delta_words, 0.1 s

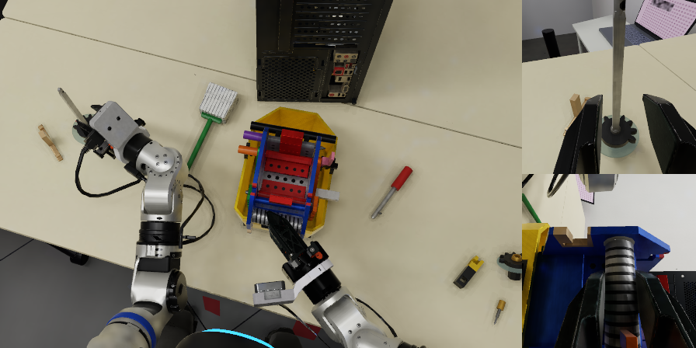R 16 774 195, -59 -2 81, 0 -100 -2, 21. L -280 823 380, -80 18 58, 59 1 81, 30. Camera 942, 0 95 32, 100 0 0

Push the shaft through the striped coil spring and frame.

R tipaway 0 close 21 L left 12 down 3 away 6 ccw 1 open 1
